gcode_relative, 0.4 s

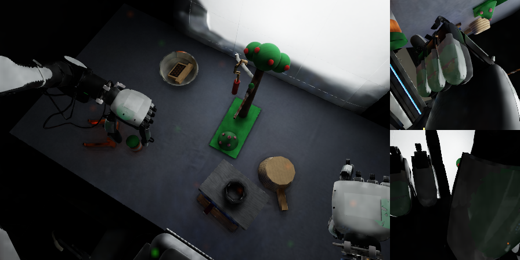R 408 -222 198, 42 22 -88, -84 -28 -47, 90, tips 30 129 74, 31 14 82, 22 75 8, 38 73 -4, 53 71 -16. L 302 293 54, -67 -28 -68, 39 -92 0, 58, tips 25 -114 81, 25 -31 84, 19 -74 16, 36 -73 4, 52 -73 -8. Camera 186 16 740, 32 19 -93, 51 -86 0

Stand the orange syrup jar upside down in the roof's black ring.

T1 G91 G1 X0.0 Y0.0 Z0.0 A0.0 B0.0 C0.0 S94.9
T2 G91 G1 X0.5 Y0.8 Z-18.8 A0.2 B0.4 C-0.3 S19.8
T2 M100 (thumb) 1.1 5.6 -0.6
T2 M100 (index) 0.7 -5.5 -0.9
